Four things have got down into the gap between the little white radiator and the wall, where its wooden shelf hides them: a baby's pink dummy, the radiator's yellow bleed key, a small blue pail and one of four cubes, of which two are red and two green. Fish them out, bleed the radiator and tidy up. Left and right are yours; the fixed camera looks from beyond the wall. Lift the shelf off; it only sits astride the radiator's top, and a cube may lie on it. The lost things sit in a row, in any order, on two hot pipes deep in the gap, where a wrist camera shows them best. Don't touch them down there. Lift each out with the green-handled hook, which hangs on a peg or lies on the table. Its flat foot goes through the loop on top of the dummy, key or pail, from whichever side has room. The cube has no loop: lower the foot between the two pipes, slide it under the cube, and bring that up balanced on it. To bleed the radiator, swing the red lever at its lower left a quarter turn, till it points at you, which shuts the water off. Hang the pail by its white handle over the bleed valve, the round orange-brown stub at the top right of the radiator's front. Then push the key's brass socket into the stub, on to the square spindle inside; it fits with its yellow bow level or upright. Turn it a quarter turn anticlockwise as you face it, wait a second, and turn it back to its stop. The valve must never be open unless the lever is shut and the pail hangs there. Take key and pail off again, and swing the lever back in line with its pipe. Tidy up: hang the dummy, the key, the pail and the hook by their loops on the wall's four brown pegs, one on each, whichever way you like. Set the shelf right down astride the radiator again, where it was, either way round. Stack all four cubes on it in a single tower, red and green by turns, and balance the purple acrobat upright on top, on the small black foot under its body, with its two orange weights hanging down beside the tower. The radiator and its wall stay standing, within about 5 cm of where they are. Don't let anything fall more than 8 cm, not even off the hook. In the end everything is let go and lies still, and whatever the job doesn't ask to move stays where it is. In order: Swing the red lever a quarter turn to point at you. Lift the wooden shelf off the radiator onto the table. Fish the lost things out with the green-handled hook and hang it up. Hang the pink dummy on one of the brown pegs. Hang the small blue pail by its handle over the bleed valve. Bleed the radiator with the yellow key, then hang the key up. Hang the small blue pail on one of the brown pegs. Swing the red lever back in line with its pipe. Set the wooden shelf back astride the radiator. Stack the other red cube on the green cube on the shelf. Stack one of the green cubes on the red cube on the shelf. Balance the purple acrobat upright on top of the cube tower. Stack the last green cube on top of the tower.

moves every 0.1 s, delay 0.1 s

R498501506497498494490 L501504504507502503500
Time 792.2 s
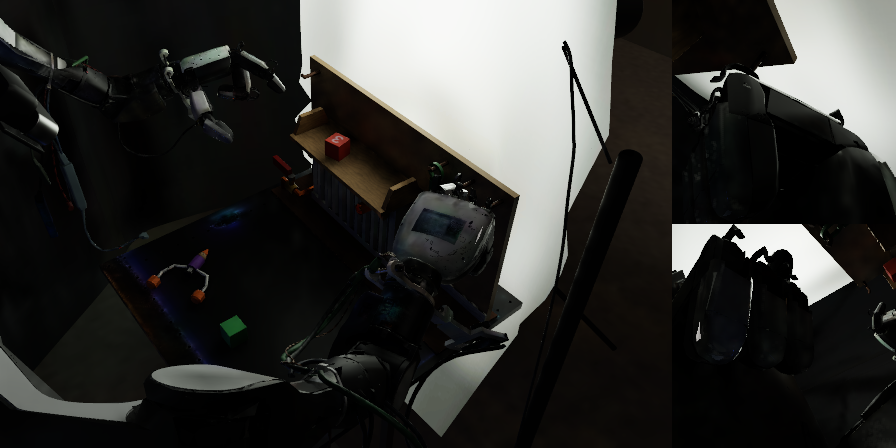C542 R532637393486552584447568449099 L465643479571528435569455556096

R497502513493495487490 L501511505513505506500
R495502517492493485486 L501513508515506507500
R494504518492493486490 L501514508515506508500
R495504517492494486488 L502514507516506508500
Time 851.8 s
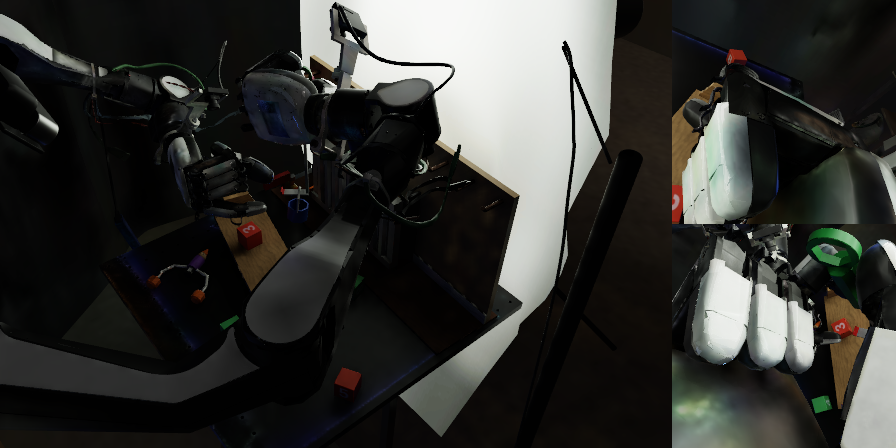C542 R490610439507563578600500491014 L470657444589546494493500400057

R497504494500496501490
R498504494500496500490
R498501496
R498501496500498501490
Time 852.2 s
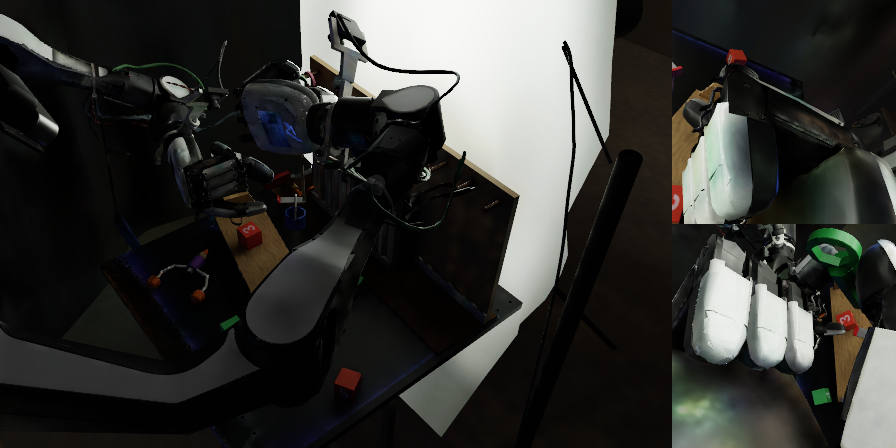C542 R488612436502563578600500497014 L470657444589546494493500400057

R497502496500497501490
R498501497
hold
hold
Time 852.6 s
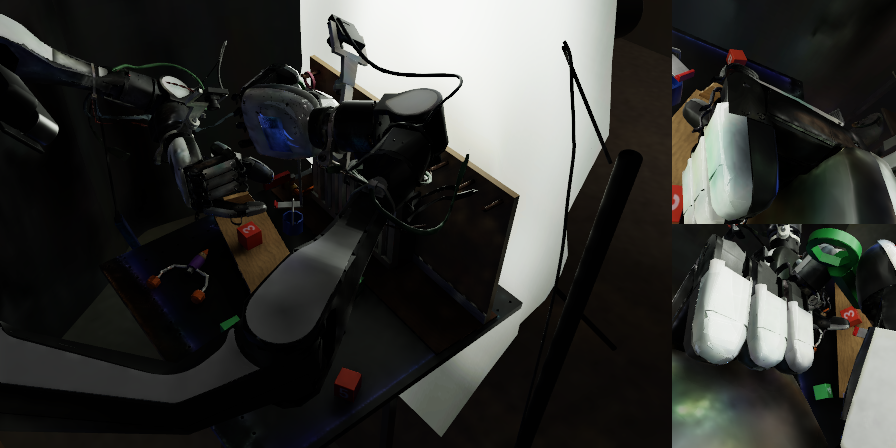C542 R488613435500563578600501500014 L470657444589546494493500400057

hold
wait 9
L506503489501499500500
L511507480
L513508472
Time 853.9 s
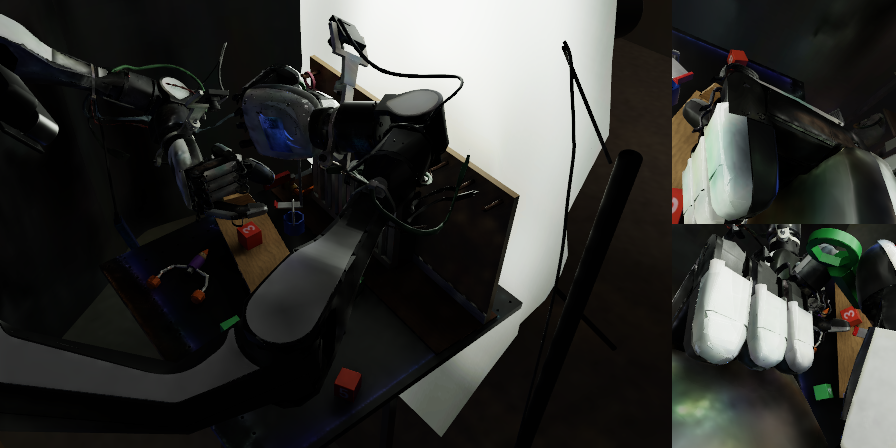C542 R488613435500563578600501500014 L471657442589546495494500400057

L513507471
L509505479
L511506489500501500496
L513508496
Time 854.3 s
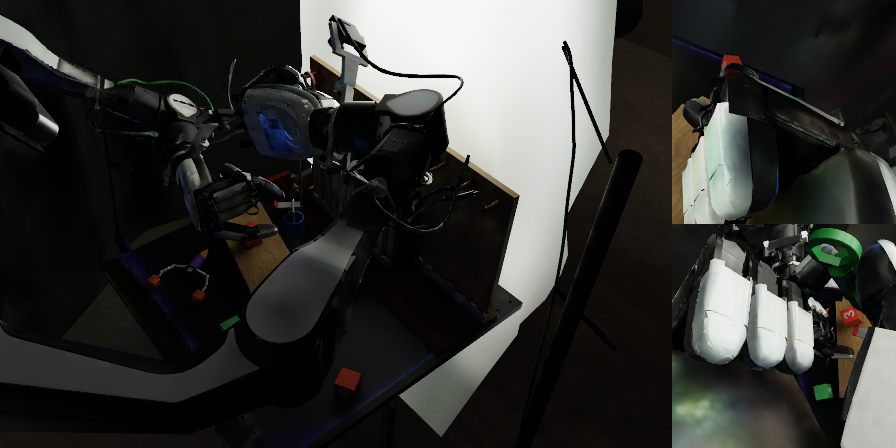C542 R488613435500563578600501500014 L475659433589546495494500400057

L514508498
L509505497
L508504497
L508504498
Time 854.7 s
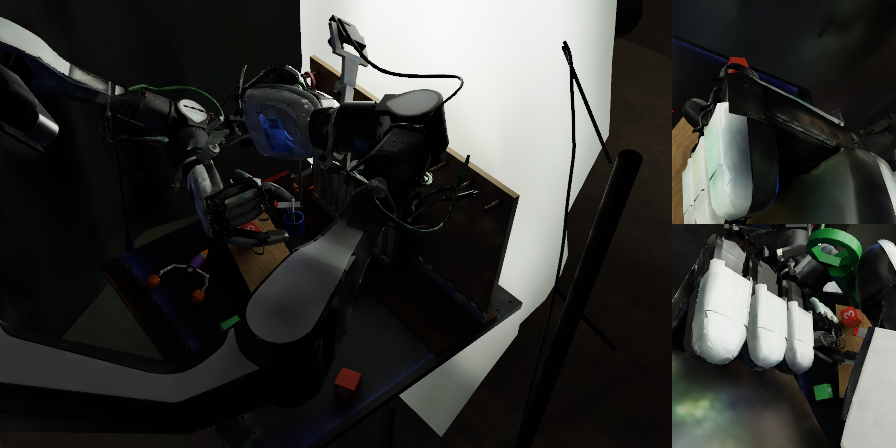C542 R488613435500563578600501500014 L479662433589546495494501400057

L509504498
L508504497
L508504497
L508505498
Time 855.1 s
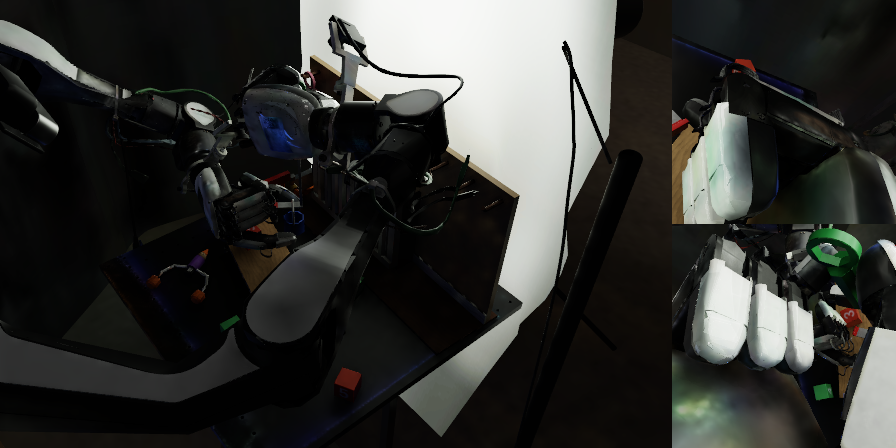C542 R488613435500563578600501500014 L482663433589546495494501400057

L505503498
L503502498499500500460
L501501498499500500460
L500501499500500500460
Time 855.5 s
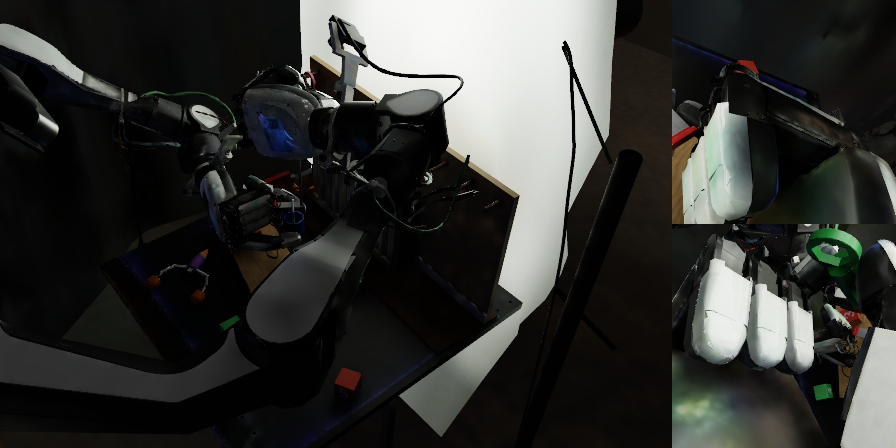C542 R488613435500563578600501500014 L484664433589546495494501400037

L500500499500500500474
L500500500500500500474
L500500500500500500474
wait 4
L496494502
L492488505
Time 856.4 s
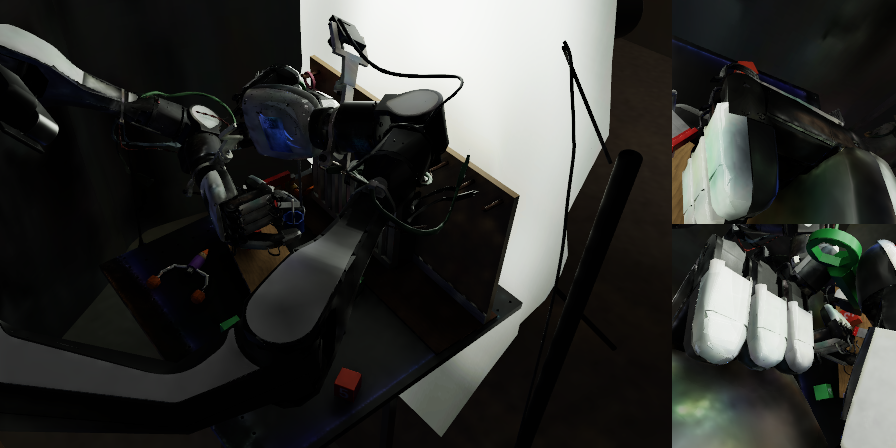C542 R488613435499563578600501500014 L484664432589546495494500400029

L490491504
L489496505
L486499503
L485500501
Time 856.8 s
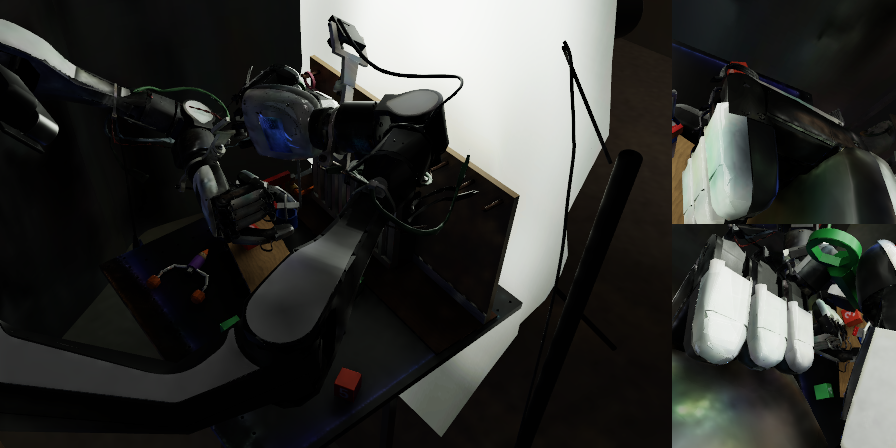C542 R488613435499563578600501500014 L480661432589546494493500400029

L486500502
L492499503
L493499503
L493499502
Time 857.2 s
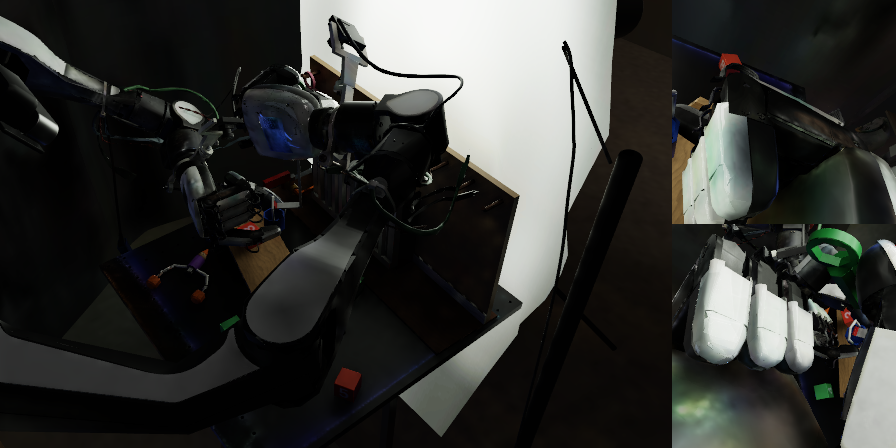C542 R488613435499563578600501500014 L476661432589546494493500400029

L491500501
L491500502
L491500502
L494500502
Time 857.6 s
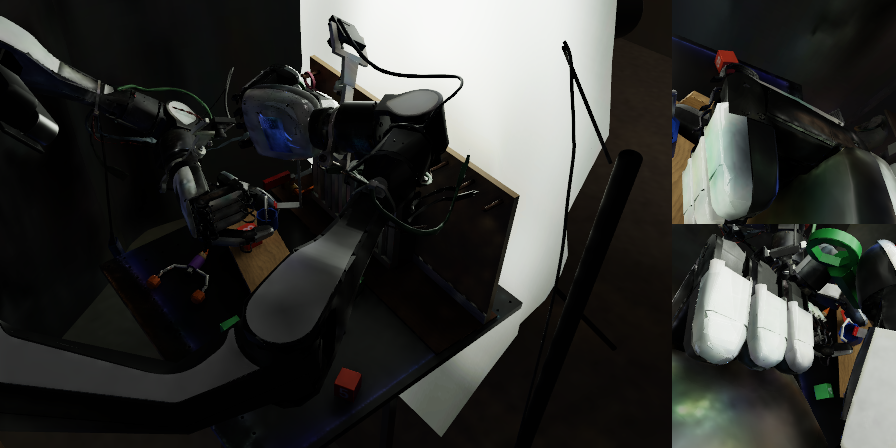C542 R488613435499563578600501500014 L473661432589546494493500400029

L497500502
L499499502
hold
hold
